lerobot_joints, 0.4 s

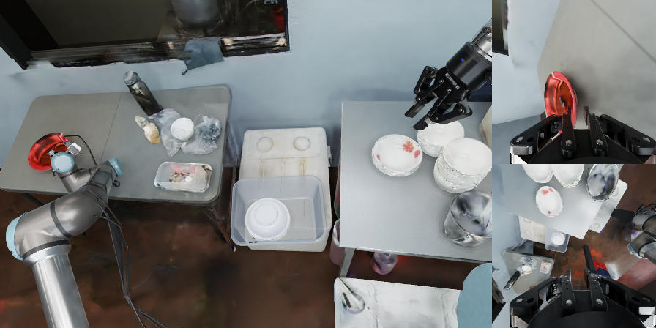R joints 79 -83 62 -53 -62 -123, 491 -233 470, -17 51 -85, -95 -31 0, 32. L joints 120 -16 54 -175 -71 -111, 730 1079 -50, 43 63 -64, -30 -57 -76, 29. Camera -7 -6 1072, 53 18 -83, 9 -98 -16
{"right_j1.pos": 79.2, "right_j2.pos": -82.6, "right_j3.pos": 62.0, "right_j4.pos": -52.7, "right_j5.pos": -62.2, "right_j6.pos": -123.1, "right_grip.pos": 36, "left_j1.pos": 120.3, "left_j2.pos": -16.2, "left_j3.pos": 53.8, "left_j4.pos": -174.7, "left_j5.pos": -70.8, "left_j6.pos": -111.4, "left_grip.pos": 34}

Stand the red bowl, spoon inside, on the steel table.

{"right_j1.pos": 79.2, "right_j2.pos": -82.6, "right_j3.pos": 62.0, "right_j4.pos": -52.7, "right_j5.pos": -62.2, "right_j6.pos": -123.1, "right_grip.pos": 36, "left_j1.pos": 119.4, "left_j2.pos": -15.9, "left_j3.pos": 51.5, "left_j4.pos": -170.4, "left_j5.pos": -68.0, "left_j6.pos": -115.0, "left_grip.pos": 34}
